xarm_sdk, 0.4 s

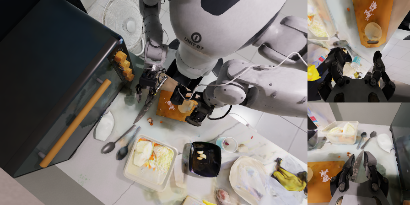R 371 -63 86, 93 32 -19, 32 -95 -1, 27. L 291 150 158, 25 -2 -97, -96 -16 -24, 90. Camera 448 53 771, -15 -10 -98, -56 83 0
right.set_servo_cartesian([371.4, -63.1, 86.3, -177.7, -79.0, 16.7])
right.set_gripper_position(188)
left.set_servo_cartesian([291.3, 150.0, 157.7, -165.9, -3.3, -81.2])
left.set_gripper_position(635)

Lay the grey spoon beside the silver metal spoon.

right.set_servo_cartesian([368.1, -64.3, 85.6, -179.3, -79.0, 18.5])
right.set_gripper_position(186)
left.set_gripper_position(633)
